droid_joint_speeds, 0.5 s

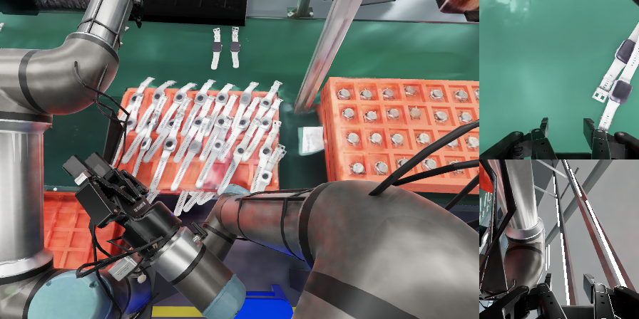R joints 151 -62 126 -267 -103 67, 210 229 372, 62 68 39, -48 -6 87, 48. L joints 88 -26 27 -92 -89 5, 884 405 74, 3 1 -100, 13 99 2, 52. Camera 75 -5 710, 39 1 -92, 1 -100 -1

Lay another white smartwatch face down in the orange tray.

[0.00, 0.00, 0.00, 0.00, 0.00, 0.00, 0.45, 0.12, 0.06, -0.10, 0.06, -0.01, 0.16, 0.41]
